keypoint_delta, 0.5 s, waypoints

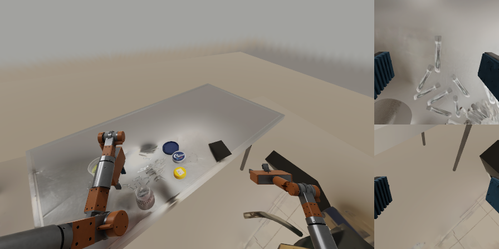R 396 745 548, 1 65 76, 100 -2 0, 88. L -340 726 485, 0 100 1, -3 -1 100, 78. Base. Camera 787, 0 61 79, 100 0 0

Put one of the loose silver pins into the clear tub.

R500500500500500500500500500 L504548502503501446498501556 B500500500
